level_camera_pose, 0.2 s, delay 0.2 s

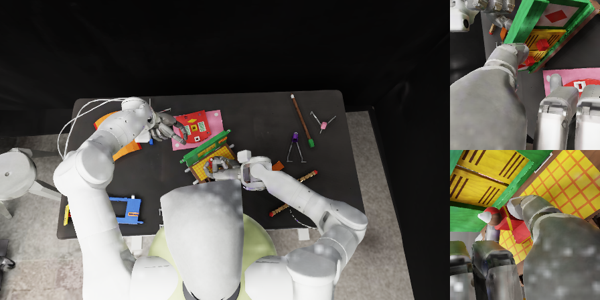R -38 1143 359, -56 34 75, 81 6 58, 20, tips -39 -79 197, -37 -106 197, -20 -74 103, 1 -77 96, 20 -84 87. L -144 1085 419, 60 54 -59, -6 76 64, 41, tips -47 69 201, -46 119 201, -20 74 102, 0 76 96, 18 82 86. Camera 1217, 1 94 33, 100 -1 0
R490786340444534575581506558020t500500500i500500500m500500500r500500500l500500500 L464771355560554441494576564041t500500500i500500500m500500500r500500500l500500500

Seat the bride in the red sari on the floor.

R491786340443534575581506558036t497507503i498496502 L464771355560554441494576564040i500501500
